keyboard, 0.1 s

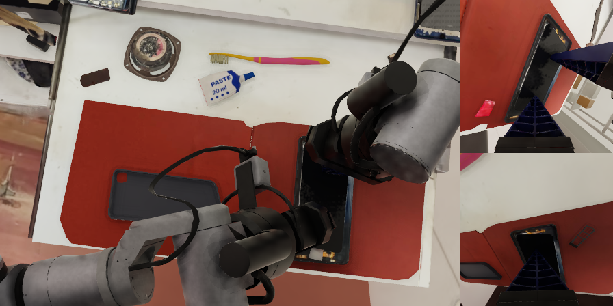R 140 942 132, -21 98 2, 92 20 -33, 0. L 126 943 50, 52 83 22, 76 -56 32, 0. Camera 962, 0 99 16, 100 0 0

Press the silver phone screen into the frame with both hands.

-
